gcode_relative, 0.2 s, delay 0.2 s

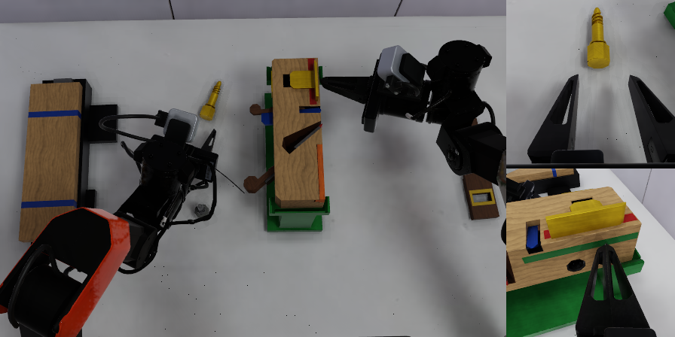R 451 -59 145, 29 94 -15, 95 -30 0, 0. L 421 140 35, 81 -29 -50, -34 -94 0, 41. Camera 75 57 913, 30 0 -95, -2 -100 0

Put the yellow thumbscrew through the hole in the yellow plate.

T2 G91 G1 X10.0 Y-2.2 Z-6.1 A0.1 B0.3 C0.5 S42.3
